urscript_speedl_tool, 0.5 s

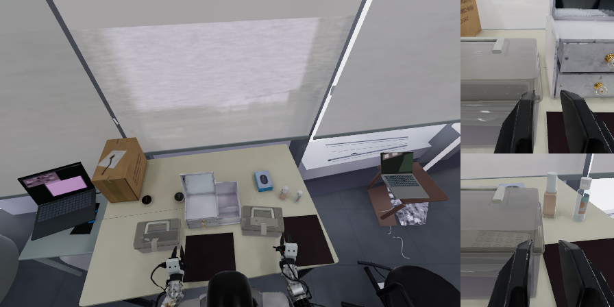R 248 960 334, 8 9 99, 100 -1 -8, 20. L -230 958 277, -9 9 99, 100 -1 9, 19. Camera 1071, 0 76 65, 100 0 0

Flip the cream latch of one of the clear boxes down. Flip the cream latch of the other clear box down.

speedl(in_tool([0.003, 0.000, -0.001, 0.00, 0.00, 0.01]), a=5) # right
rq_move(190) # right
speedl(in_tool([-0.001, 0.001, 0.000, 0.00, 0.00, 0.00]), a=5) # left
rq_move(190) # left
